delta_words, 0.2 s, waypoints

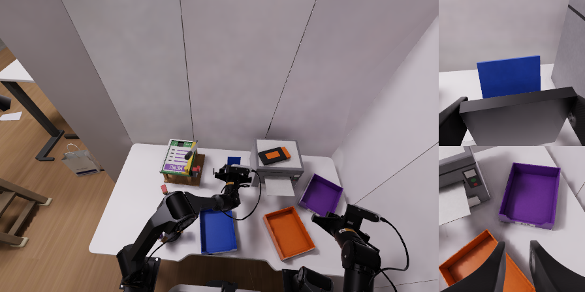R 395 704 248, 23 71 67, 93 5 -37, 20. L 84 844 533, 14 34 93, 99 0 -15, 81. Camera 972, 1 79 62, 100 -2 0

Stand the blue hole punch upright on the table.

R tipaway 0 open 1 L right 1 up 32 near 7 tipaway 4 cw 5 tipleft 4 close 41
